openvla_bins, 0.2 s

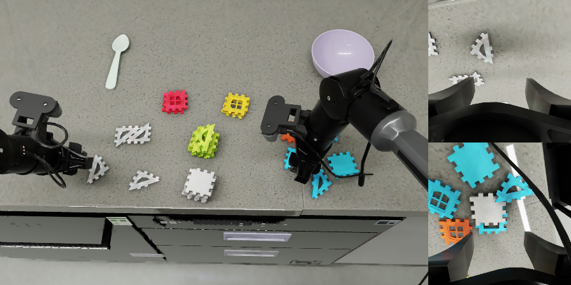R 168 19 712, -11 46 88, -34 82 -47, 65. L -280 23 696, 17 1 99, -97 -16 17, 62. Camera 715, -3 -45 -89

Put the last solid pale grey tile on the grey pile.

138 131 139 128 128 129 197 128 128 128 128 128 128 186
